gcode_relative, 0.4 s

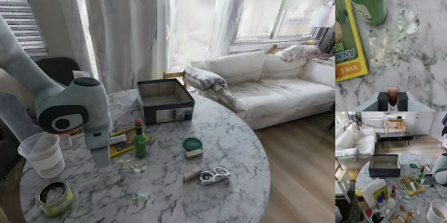R 449 -93 86, 0 1 -100, -58 -81 -1, 10. Camera 216 -516 568, 69 46 -56, 57 -82 3

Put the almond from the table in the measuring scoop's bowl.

G91 G1 X-4.4 Y44.1 Z0.2 A0.3 B-0.2 C10.4 S6.3
